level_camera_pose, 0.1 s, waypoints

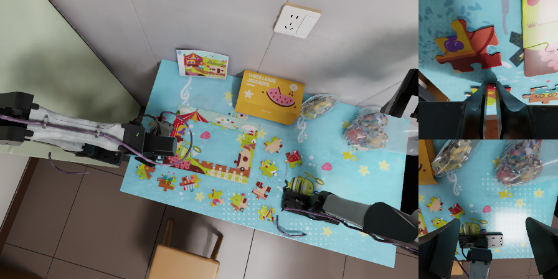R 471 531 164, 12 89 43, 96 0 -27, 86. L -210 818 74, 1 100 0, 89 -1 -46, 10. Camera 832, 0 98 18, 100 0 0
R618633291512589543596500473086 L448704269501600500589499454010

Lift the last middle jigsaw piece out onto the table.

R618633291513590543596499473087 L447704268500600500589500454007
